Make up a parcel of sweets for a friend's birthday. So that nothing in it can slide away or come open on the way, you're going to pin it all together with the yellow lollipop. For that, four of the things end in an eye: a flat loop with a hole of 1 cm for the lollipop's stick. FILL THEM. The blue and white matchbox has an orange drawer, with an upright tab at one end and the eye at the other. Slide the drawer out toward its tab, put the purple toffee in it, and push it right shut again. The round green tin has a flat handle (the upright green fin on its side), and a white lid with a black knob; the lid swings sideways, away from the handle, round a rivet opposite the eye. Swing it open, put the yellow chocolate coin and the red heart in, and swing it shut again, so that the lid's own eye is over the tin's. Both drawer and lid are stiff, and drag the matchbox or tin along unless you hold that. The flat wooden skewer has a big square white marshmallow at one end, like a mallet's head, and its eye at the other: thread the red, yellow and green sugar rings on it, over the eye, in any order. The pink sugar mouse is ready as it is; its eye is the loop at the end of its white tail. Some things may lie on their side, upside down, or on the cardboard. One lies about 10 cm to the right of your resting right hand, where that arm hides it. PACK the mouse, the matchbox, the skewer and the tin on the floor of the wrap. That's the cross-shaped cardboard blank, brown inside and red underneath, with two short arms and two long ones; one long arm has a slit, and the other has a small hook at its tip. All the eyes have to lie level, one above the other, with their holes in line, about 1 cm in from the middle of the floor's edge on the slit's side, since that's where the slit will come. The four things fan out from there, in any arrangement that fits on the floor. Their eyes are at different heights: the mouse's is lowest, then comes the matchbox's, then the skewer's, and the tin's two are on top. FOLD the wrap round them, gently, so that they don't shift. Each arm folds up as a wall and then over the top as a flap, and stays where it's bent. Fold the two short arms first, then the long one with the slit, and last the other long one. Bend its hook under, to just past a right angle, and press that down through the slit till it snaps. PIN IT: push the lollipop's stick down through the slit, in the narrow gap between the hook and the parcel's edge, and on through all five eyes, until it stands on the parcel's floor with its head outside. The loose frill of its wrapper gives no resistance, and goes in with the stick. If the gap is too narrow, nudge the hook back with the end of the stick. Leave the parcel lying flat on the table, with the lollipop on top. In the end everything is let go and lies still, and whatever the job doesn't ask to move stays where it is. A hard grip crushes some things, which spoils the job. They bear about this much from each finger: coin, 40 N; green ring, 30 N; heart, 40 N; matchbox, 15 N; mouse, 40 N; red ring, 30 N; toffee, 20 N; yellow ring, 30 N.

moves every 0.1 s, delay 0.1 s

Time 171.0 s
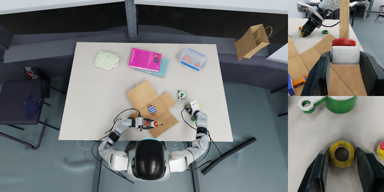C571 R582768326469567567592502540033e581719256 L520745288600505496497496400034e446737251

hold
hold
hold
hold
R497479496501497503490
R493457493502494505490
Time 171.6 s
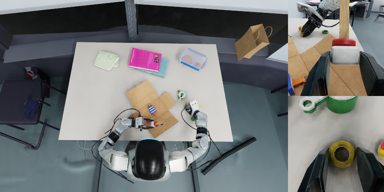C571 R582767326469567567591501541033e581718255 L520745288600505496497496400034e446737251

R477447485504489511490
R459449479507485516490
R455459476507485517490
R459461480508486515490
R463463484509488514490
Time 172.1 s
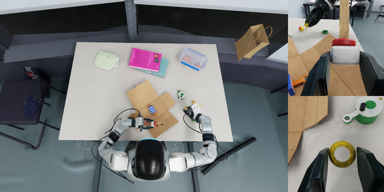C571 R573753316451561562583513554033e588711244 L520745288600505496497496400034e446737251

R476472491507492509490
R476473491507492509490
R475473487507492510490
R470470481507490512490
R478474489507493509490
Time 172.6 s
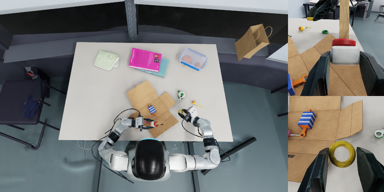C571 R562744308435549558573520565033e589707238 L520745288600505496497496400034e446737251

R478473490507492509490
R476474486507491509490
R471471480507490511490
R479476487506493508490
R479475487506493509490e499503491
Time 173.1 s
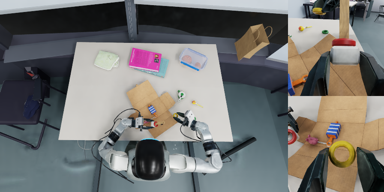C571 R551736301423537551561525575032e590705233 L520745288600505496497496400034e446737251

R477474485506492510490e499505491
R474474481506491511490
R481479486505493508490
R483483488504494508490
R485485489504495507490
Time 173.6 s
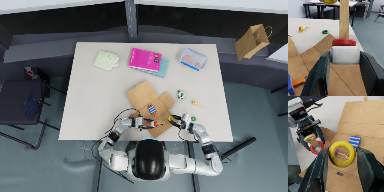C571 R542729294414526544550526583032e590706230 L520745288600505496497496400034e446737251

R486487489503495507490
R489488491503496506490
R491489493503497506490
R492491494503498505490
R493492495502498505490
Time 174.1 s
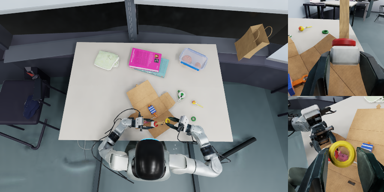C571 R537725290410519538542527587032e589707229 L520745288600505496497496400034e446737251

R494492495502498504490
R494493495502498504490
R494493495502498504490
R496494498502499504490
R498496499501500503490
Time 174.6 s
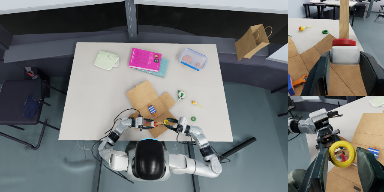C571 R534724288408515535538526589032e589707228 L520745288600505496497496400034e446737251

R499496500
R500497500
R500497500
R501497501
R500497501
R500498501
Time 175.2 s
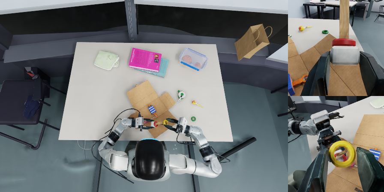C571 R534723288407514535538527589032e589708228 L520745288600505496497496400034e446737251

hold
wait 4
R499501500
R498502500
R497504500
R495507499
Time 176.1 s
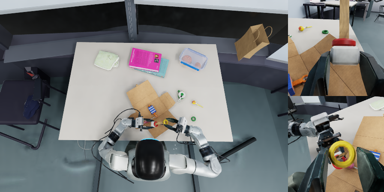C571 R533723288407512536538527589032e589708228 L520745288600505496497496400034e446737251

R493509499
R492511499
R492511499
R493512498
R493512498
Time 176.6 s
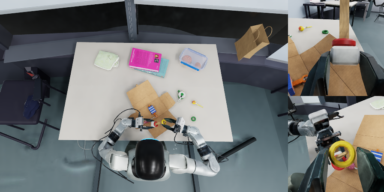C571 R531726289408512536538527589032e588711229 L520745288600505496497496400034e446737251

R490514498
R489516499
R489516499
R494512498
R495511498
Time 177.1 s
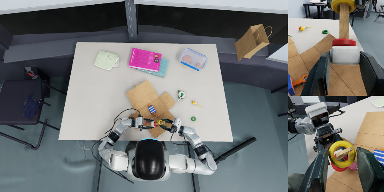C571 R527731289407512536538527589032e587716230 L520745288600505496497496400034e446737251

R495509498
R494510499
R494510499
R494510499
R494509498
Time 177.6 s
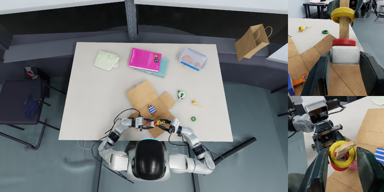C571 R525734289407512536538527589032e586718230 L520745288600505496497496400034e446737251

R496507498
R497504498
R498502498
R499501499
R499501498
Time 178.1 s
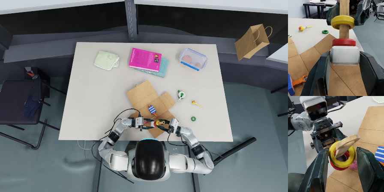C571 R524736289408513536538527588032e585720231 L520745288600505496497496400034e446737251

R498501498
R499501498
R499501498
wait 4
R500500500500500500523
R500500500500500500523
R500500500500500500515
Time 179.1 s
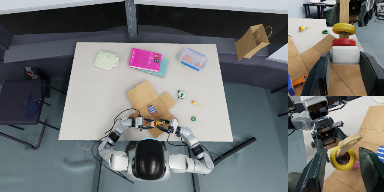C571 R524736288407513536538527589045e585720230 L520745288600505496497496400034e446737251

hold
hold
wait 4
R508503496
R515507492
R522509491
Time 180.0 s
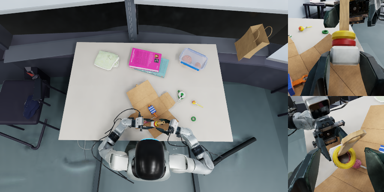C571 R525736287407513535537528589053e585719229 L520745288600505496497496400034e446737251

R523508493
R530509501501504495500
R536511509499507491500
R540511514498508488500
R541510516498509489500
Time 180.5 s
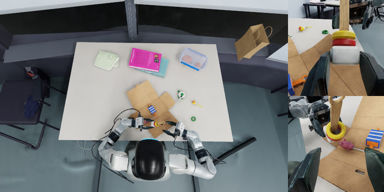C571 R536741285410519538542526587053e586716225 L520745288600505496497496400034e446737251

R542510517498510489500
R541510517497510489500
R542510516497510488500
R543511516497510488500
R543511516497510488500
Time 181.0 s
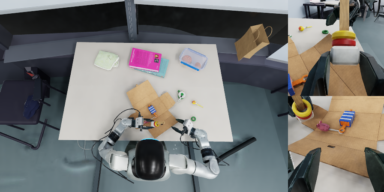C571 R552746290419536547556521580053e588711226 L520745288600505496497496400034e446737251

R544512516497510488500
R544512516497510487500
R544511515497510487500
R545512514496510487500
R545513513496510488500
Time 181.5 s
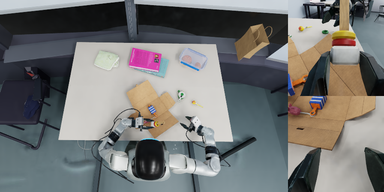C571 R569751296433550555569513572053e589710229 L520745288600505496497496400034e446737251

R543512512496510488500
R531509507497508491500
R527508506497506493500
R525505507498506493500
R525505507498506494500
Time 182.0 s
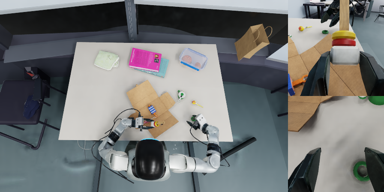C571 R582755300445560558576507564053e589710233 L520745288600505496497496400034e446737251

R521506504498505495500
R518503505499505496500
R515503503499504496500
R514502503499504496500
R514502504499504497500
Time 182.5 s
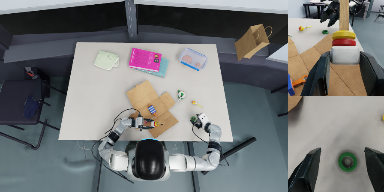C571 R588757302452565559579503561053e589711236 L520745288600505496497496400034e446737251

R514501504499504497500
R513501503499504497500
R510501501499503498500
R507500502
R506499502
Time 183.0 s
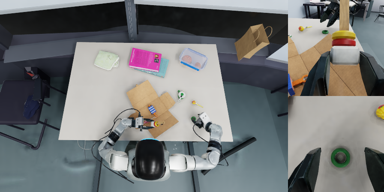C571 R591758302456567559581501559053e588711238 L520745288600505496497496400034e446737251

R505499501
R505498501
R504498501
R504498502
R503498502
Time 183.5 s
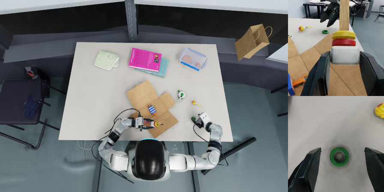C571 R591758302456567559581502558053e588711238 L520745288600505496497496400034e446737251

R503498501
hold
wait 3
R499508498
R497514498
R496518497
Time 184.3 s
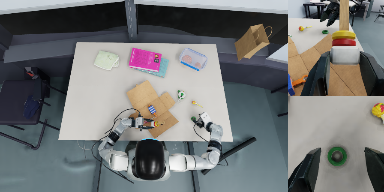C571 R592758303457567560582501557053e588712238 L520745288600505496497496400034e446737251

R497513498
R498510500
R498510500
R497512499
R497511499
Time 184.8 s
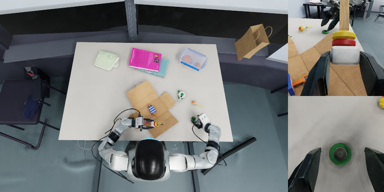C571 R591763302457567560582502557053e587715238 L520745288600505496497496400034e446737251

R497510500
R497510500
R497509500
R497506499
R497504500
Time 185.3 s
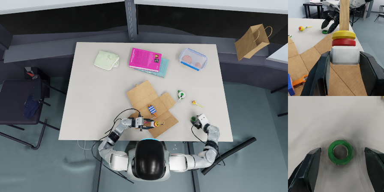C571 R592767302457567560582501557053e586717239 L520745288600505496497496400034e446737251

R497502500
R497502500
R496502500
R496502500
R497502500
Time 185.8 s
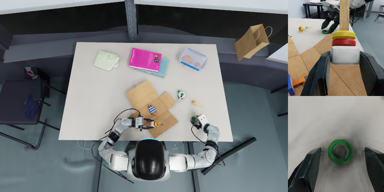C571 R591767302457567560582501557053e586717240 L520745288600505496497496400034e446737251

R498501500
hold
hold
hold
R500500500500500500471
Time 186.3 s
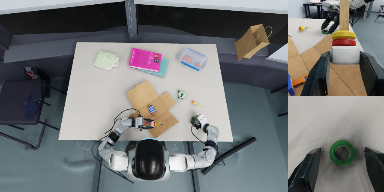C571 R591767302457567560582501558053e586717240 L520745288600505496497496400034e446737251

R500500500500500500471
R500500500500500500483
R500500500500500500493
R500500500500500500493
R500500500500500500493
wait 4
R490483497501498503490
R479466494502496506490
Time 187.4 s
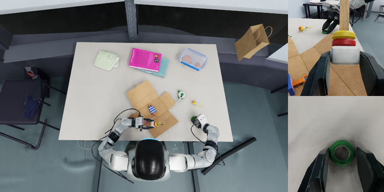C571 R591767302456567560581501558032e586716239 L520745288600505496497496400034e446737251

R463455492504492511490
R453452496506490515490
R448455495507489518490
R448455493507489518490
R448456491507489518490
